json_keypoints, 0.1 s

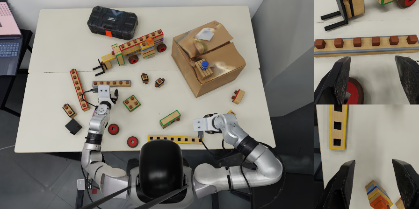R 230 -196 115, 17 22 -96, 98 8 20, 45. L 421 229 53, 86 -6 -50, -7 -100 1, 54. Camera 14 3 1034, 32 0 -95, -2 -100 -1
{"right": {"points": [209.0, -222.6, 229.8, 198.0, -198.6, 108.3, 261.8, -193.4, 121.1]}, "left": {"points": [317.8, 236.2, 113.5, 419.0, 192.3, 53.6, 423.8, 265.7, 53.1]}}

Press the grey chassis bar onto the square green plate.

{"right": {"points": [208.6, -222.7, 229.5, 196.9, -198.8, 107.9, 262.0, -193.6, 120.9]}, "left": {"points": [327.3, 234.3, 110.8, 430.2, 192.8, 51.5, 433.1, 267.6, 51.6]}}
